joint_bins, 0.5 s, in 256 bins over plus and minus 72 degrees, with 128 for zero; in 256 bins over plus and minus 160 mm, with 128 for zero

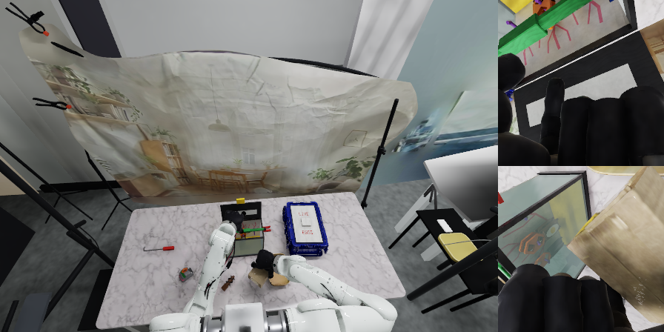R joints -84 -28 50 -129 -79 -19 17, 323 -108 160, 1 -1 -100, -69 -73 0, 73, tips -46 -101 203, -30 -201 203, -30 -137 94, -13 -136 82, 2 -128 80. L joints 72 -93 -66 -109 96 -6 -57, 500 2 267, 0 -31 -95, 100 2 0, 34, tips -37 147 187, -25 178 183, -29 139 86, -18 136 76, 1 131 70. Camera -122 -17 1337, 70 -4 -71, -8 -100 -2

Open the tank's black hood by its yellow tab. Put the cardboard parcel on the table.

134 103 108 161 97 122 104 157 128 128 128 128 128 128 128 128 128 128 128 128 128 128 128 128 128 128 128 128 128 128 98 128 128 128 128 128 128 128 128 128 128 128 128 128 128 128
